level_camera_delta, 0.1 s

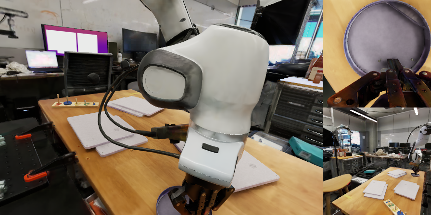R 94 317 236, -1 100 0, 94 1 35, 2. Camera 333, 3 34 94, 100 -8 0

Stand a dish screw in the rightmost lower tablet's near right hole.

R499486502500500499498
